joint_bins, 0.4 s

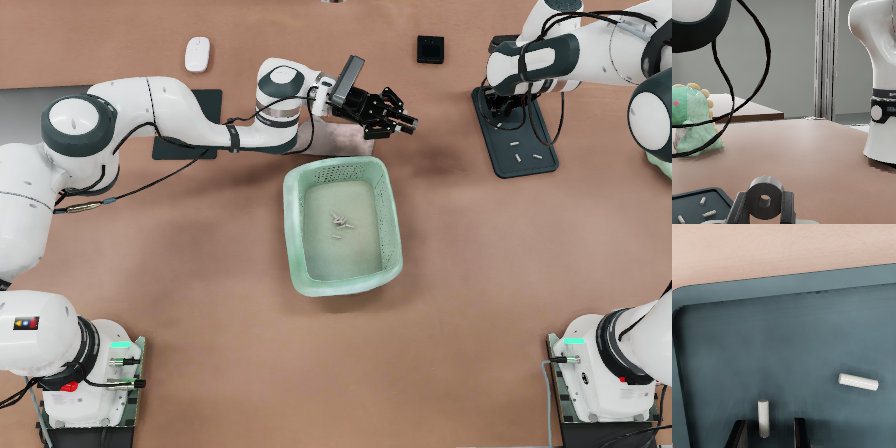R joints 24 33 -12 -115 13 147 0, 584 -403 17, 0 0 -100, 6 -100 0, 30. L joints 1 93 -70 -74 -22 135 117, 465 -146 147, -41 -91 0, -91 41 0, 21. Camera -94 18 1035, 35 0 -94, -1 -100 -1

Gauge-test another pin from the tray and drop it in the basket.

128 127 128 127 128 127 129 0 128 128 128 128 128 128 128 0
